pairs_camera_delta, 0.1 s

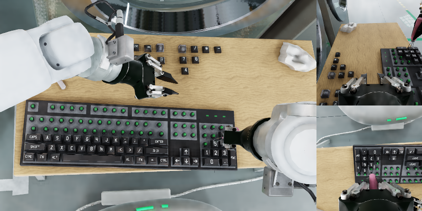R 142 61 813, -19 3 98, -98 -5 -19, 14. L 36 -40 876, 65 19 73, 5 96 -29, 23. Camera 1235, 19 -30 -94

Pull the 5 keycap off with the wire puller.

R: grip=-14 | L: position x=-13 y=+55 z=-23 rotation rx=-0.8 ry=+0.5 rz=+1.3 grip=-1
